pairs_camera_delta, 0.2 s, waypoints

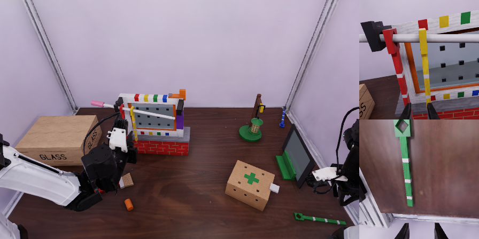R 486 238 620, 0 88 47, 16 -47 87, 30. L -171 49 679, 10 -64 76, 99 17 1, 19. Camera 663, -1 -77 -64

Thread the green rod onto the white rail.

R: position x=-5 y=+15 z=-7 rotation rx=-4.1 ry=-1.5 rz=+1.0 grip=-1 | L: position x=+0 y=+0 z=+0 grip=+1
